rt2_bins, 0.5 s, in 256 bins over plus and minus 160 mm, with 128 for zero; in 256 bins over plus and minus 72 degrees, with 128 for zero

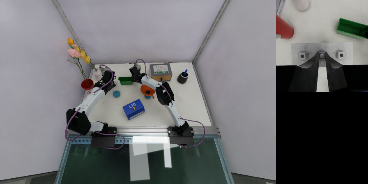R 495 80 58, 69 25 -68, -6 96 29, 3. L 351 258 191, 73 25 -64, 33 -94 1, 16. Camera -170 0 962, 50 3 -87, 0 -100 -3

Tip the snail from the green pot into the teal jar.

0 123 124 159 125 131 130 255 128 128 128 128 128 128 255
